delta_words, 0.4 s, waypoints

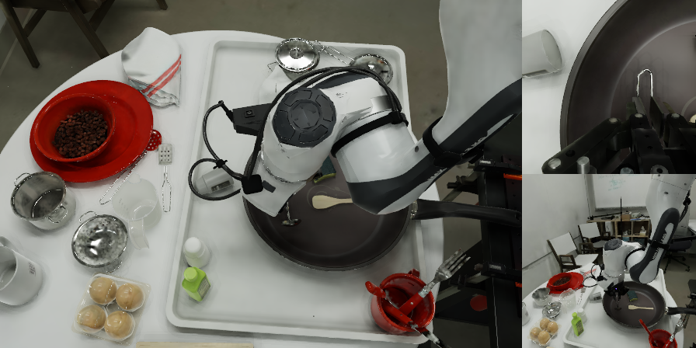R 35 728 347, -4 97 22, 98 0 18, 13. Camera 785, -1 89 45, 100 1 0

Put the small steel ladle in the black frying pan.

R left 3 down 17 near 2 tipaway 1 ccw 1 close 13
